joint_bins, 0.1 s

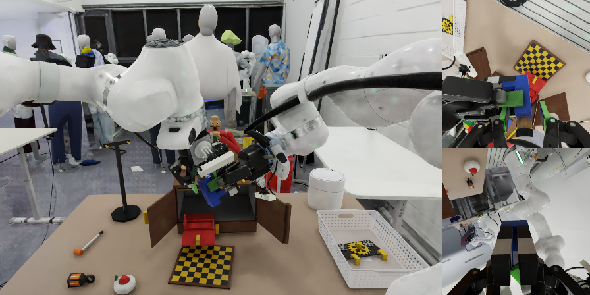R joints -19 -10 41 -127 77 89 79, 326 12 304, -47 83 -30, -87 -38 31, 39. L joints -41 -26 -11 -127 4 120 97, 320 23 312, 31 -16 -94, -47 83 -29, 48. Camera -309 -22 623, 94 0 -33, 0 -100 -1

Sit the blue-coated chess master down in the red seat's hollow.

128 128 128 128 128 128 128 3 128 128 128 128 128 128 128 132
